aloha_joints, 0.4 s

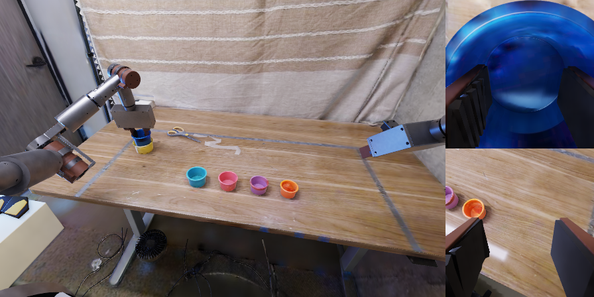R joints -30 78 85 -107 33 123 6, 668 -180 248, 54 34 -77, 54 -84 0, 42. L joints -140 -48 113 -75 -45 105 -35, 745 615 75, 17 5 -98, 31 -95 1, 43. Torso joints 455. Base. Head 20 36. Camera 144 26 558, 76 28 -58, 34 -94 0
[-2.442, -0.838, 1.965, -1.309, -0.781, 1.825, -0.615, 0.60, -0.520, 1.364, 1.476, -1.865, 0.574, 2.143, 0.096, 0.58, 0.455, 0.000, 0.000, 0.000, 0.350, 0.620]

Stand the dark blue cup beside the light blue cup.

[-2.567, -0.837, 1.991, -1.278, -0.794, 1.903, -0.605, 0.99, -0.520, 1.364, 1.476, -1.865, 0.574, 2.143, 0.096, 0.57, 0.455, 0.000, 0.000, 0.001, 0.350, 0.620]
